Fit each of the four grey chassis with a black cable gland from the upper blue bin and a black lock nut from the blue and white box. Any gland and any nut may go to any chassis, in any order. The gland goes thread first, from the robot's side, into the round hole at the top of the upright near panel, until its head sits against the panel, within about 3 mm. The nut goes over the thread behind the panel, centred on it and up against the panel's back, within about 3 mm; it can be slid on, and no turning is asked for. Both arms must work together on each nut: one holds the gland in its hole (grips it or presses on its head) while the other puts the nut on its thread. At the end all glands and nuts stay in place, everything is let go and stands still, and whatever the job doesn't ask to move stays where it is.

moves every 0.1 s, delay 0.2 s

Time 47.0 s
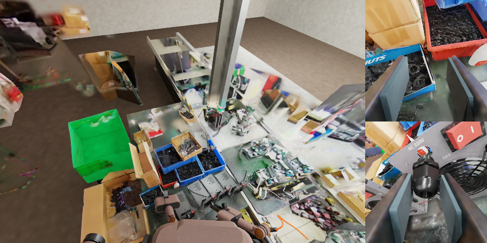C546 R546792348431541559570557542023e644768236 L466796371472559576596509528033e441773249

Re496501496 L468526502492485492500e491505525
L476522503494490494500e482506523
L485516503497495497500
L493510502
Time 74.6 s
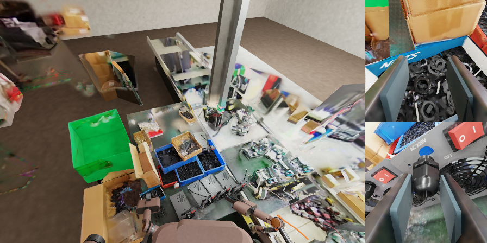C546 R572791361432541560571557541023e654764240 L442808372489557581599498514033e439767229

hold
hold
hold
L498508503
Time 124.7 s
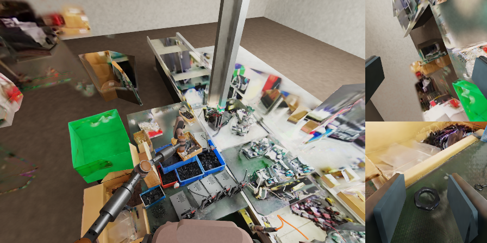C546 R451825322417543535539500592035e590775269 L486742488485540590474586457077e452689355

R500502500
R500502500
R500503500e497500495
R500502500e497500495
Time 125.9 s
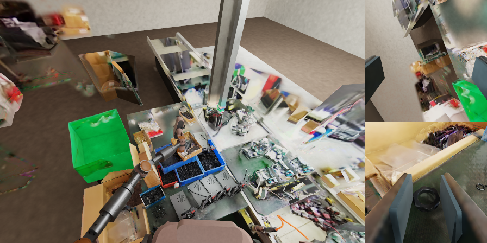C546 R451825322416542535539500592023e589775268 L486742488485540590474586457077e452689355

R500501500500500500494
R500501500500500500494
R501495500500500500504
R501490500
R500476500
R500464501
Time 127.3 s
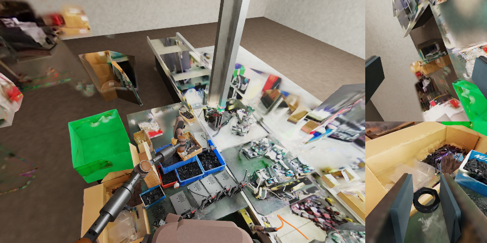C546 R458788324418547533538501592022e585774255 L486742488485540590474586457077e452689355

R560480524493505489500
R565489526491506488500
R567493526489506488500e515500542 L506502491499501497500
R567492526489506488500e518498552 L513504483498503495500
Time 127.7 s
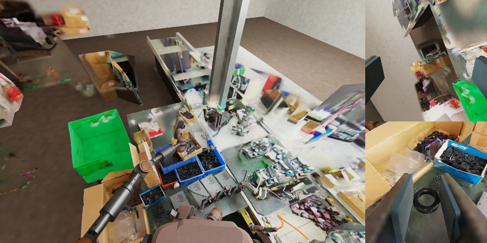C546 R479777331428562531543506590022e587774264 L486742488485540590474586457077e450689356

R568492527491506486500 L526505466496506492500
R567491527490506487500 L536507452495506487500
R566491526490506488500e518488551 L544507445494507484500
R567492526490507487500e523486553 L544508443494508484500
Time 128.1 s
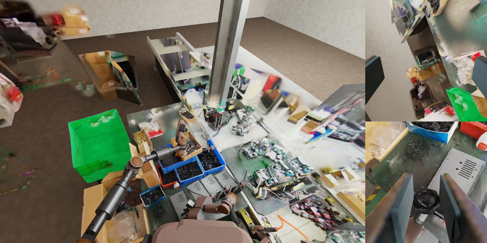C546 R507775339443579524552513584022e593773281 L493745477493545589480587454077e440686359

R568492527490506486500 L544508442494509484500
R567492526489506487500 L545508442494509485500
R564494530488507486500 L544508442494508485500
R560497533487508485500 L544509442494508485500
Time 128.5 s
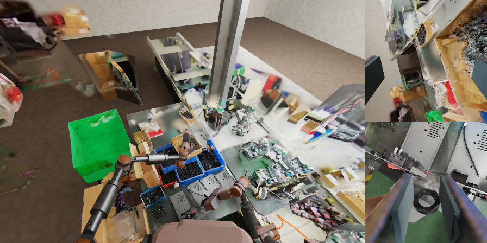C546 R535772347460591514562515577022e601767300 L511748454514552584495585448077e427687361

R555501539485508482500e519468549 L545510442494508485500
R551504543483508480500e517462550 L545510441493508484500e498511499
R549505546483509479500 L544511442492508485500e500511499
R548505546483509479500 L542511443493509487500
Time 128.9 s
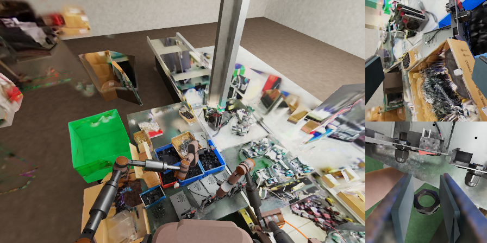C546 R559772360483598496573516566022e608756318 L528751429535554576509579440077e423691361

R547506544483508480500 L539513444491508487500
R546507542484508481500 L538514444489508488500
R536516531489506486500 L537514445489508488500e506516497
R527524522493504491500 L537514445489508488500e508515497
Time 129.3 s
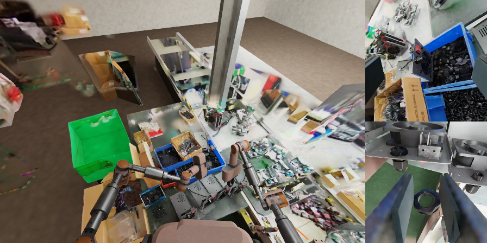C546 R582776379511594468585508553022e611739335 L546756403555555562516567427077e424699360

R515529510497502496500 L537514446490508489500
R508530503 L537515445489508488500
R503524500e493510493 L537515445489508488500
R501518499e492508494 L537514445489508488500e514523492
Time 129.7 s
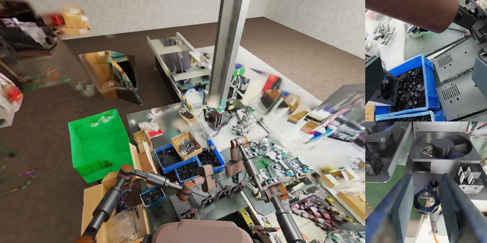C546 R590787384517591462587505549022e610733340 L560762380571553546517551416077e427708358

R498510499 L537514445488508488500e516521491
R499506499 L536515446490509489500
R500502500 L535516450490508489500
L535517454490508489500e517535480
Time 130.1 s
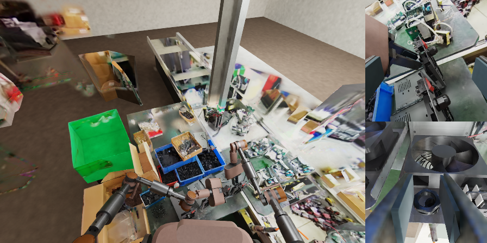C546 R590792384517591462587504549022e609735338 L573765361582547531515535407077e431718354

L532520479494508492500e518519487
L528525500500510496500
L524527519503510499500
L522527526504509499500
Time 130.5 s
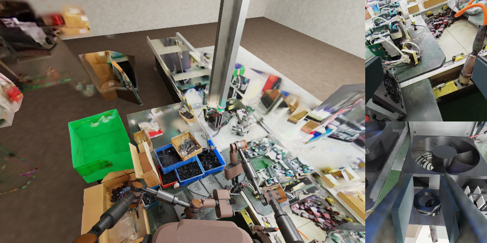C546 R590792384517591461587504549022e609736338 L586773346591539515507522403077e438730347

L516522523503506500500
Re494501499 L511519516501504502500
Re493501498 L506509508500502499500
L503504503499501500500
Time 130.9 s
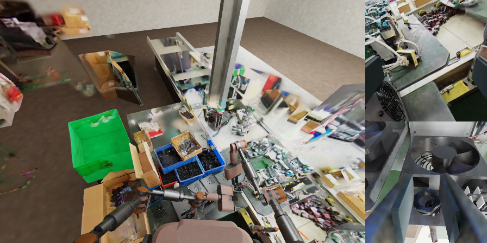C546 R591792384517591462587504549022e609736338 L594783354592539506495527404077e445734342

hold
hold
hold
hold
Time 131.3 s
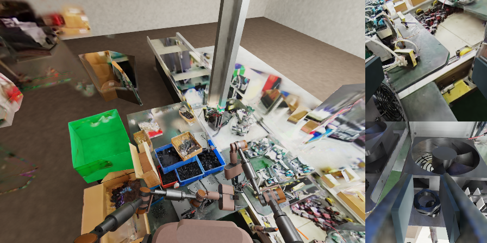C546 R590792384517591462587505549022e608736337 L595785355592539504493526404077e448733342

hold
hold
hold
L502506501
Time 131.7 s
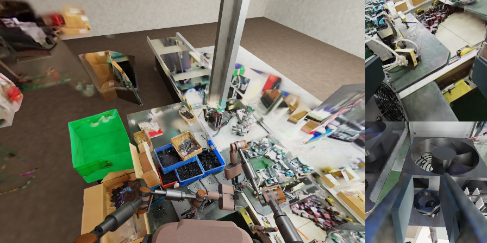C546 R590792384517591462587505549022e608736337 L595785356592539504493526404077e448733342

L505512503500499499500
L505514505
L504513506499498497500
L501508507499498497500
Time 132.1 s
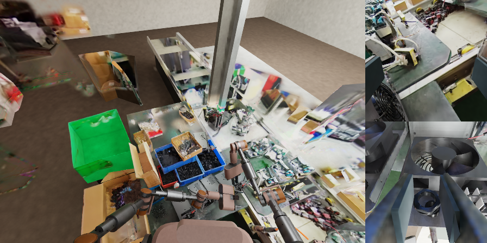C546 R590792384517591462587505549022e607736337 L597788356592539504493528404078e450734340

L500504506497497498500
L499502504
L499501503
L500500502
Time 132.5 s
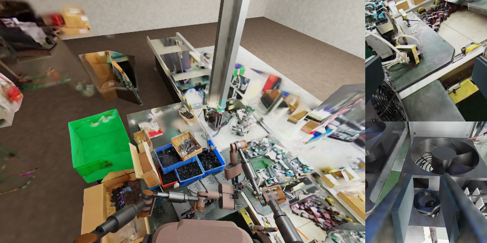C546 R590792384517591462587505549022e607736337 L597791359593537505494527404078e451735339

hold
hold
hold
hold
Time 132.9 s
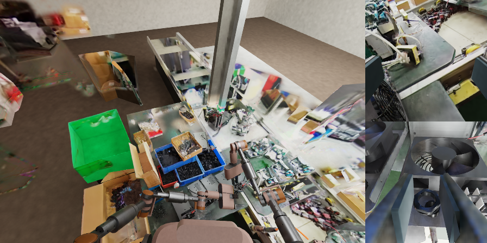C546 R590792384517591462587505549021e607736337 L597791359593537505495526404078e452735339

hold
hold
hold
hold
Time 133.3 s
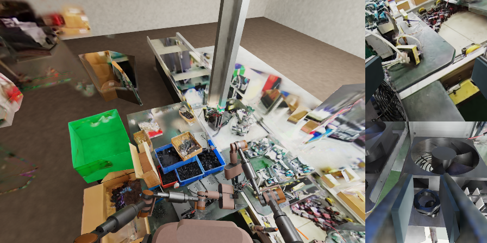C546 R590792384517591462587505549021e608736337 L597791359593537505495526404078e452735339

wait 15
R504501500
R507501500500501500500
R506501499
R505500498500502500500 L499500500
R502500499
hold
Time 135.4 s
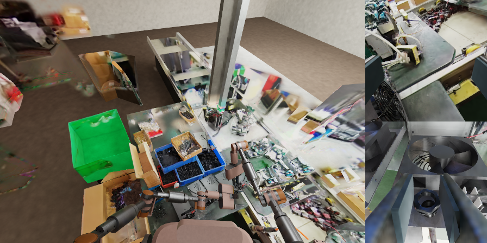C546 R592793384516591462587505549021e608737337 L597791359593537505495526404078e452735339

hold
hold
L500500501
hold
hold
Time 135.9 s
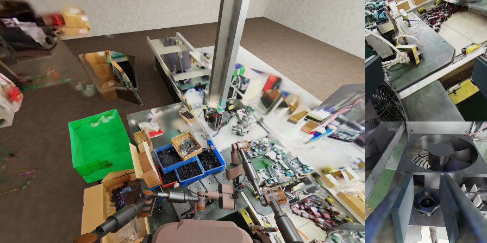C546 R592793383516591462588505548021e609737337 L597791359593537505495526404078e452735339

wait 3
R501500499
R503499499
R503499499
R502500498
R501500498
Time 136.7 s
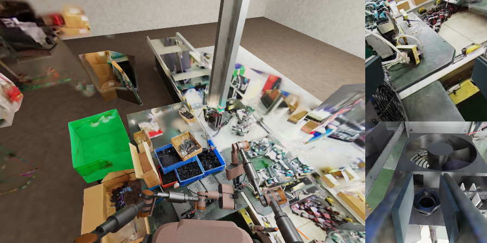C546 R593792383516591462588504548021e609737336 L597791359593537505495526404078e452735339

R502500498
R502500497
R502500497
R501500497
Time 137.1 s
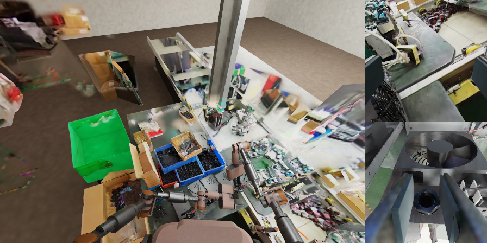C546 R593792382516591462588505548021e610738336 L597791359593537505495526404078e452735339

R501500498
R502500497e496504496
R503500496e497506495
R501500496
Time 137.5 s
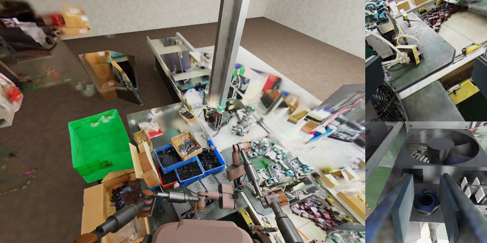C546 R594792382516591462588505548021e610739335 L597791359593537505495526404078e452735339

hold
hold
hold
hold
